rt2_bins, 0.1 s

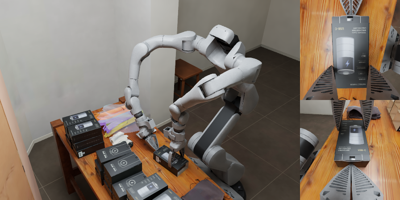R 370 -89 33, -12 63 -77, 98 19 -1, 0. L 344 70 59, 0 0 -100, -98 -18 0, 102. Base. Head 0 49. Camera 1181 1016 1353, -47 -68 -56, -82 57 0

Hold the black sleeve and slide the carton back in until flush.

0 128 129 128 128 128 128 255 128 128 128 128 128 128 44 128 128 128 128 128
